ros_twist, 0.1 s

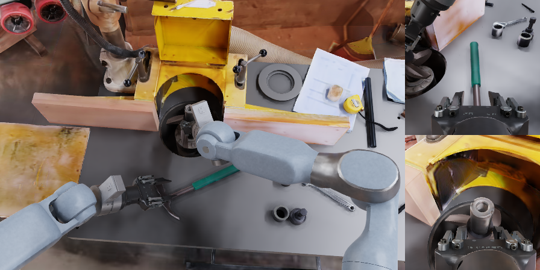R 639 119 64, 57 29 -77, 46 -89 0, 45. L 396 155 82, 35 -68 -65, -89 -45 0, 45. Camera 133 45 1064, 41 3 -91, 7 -100 0

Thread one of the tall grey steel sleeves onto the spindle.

right_twist: {linear: {x: 0.001, y: 0.004, z: 0.004}, angular: {x: 0.00, y: 0.00, z: 0.00}}
right_gripper: {position: 0.060}
left_twist: {linear: {x: 0.021, y: -0.054, z: -0.083}, angular: {x: 0.01, y: -0.01, z: 0.04}}
left_gripper: {position: 0.045}
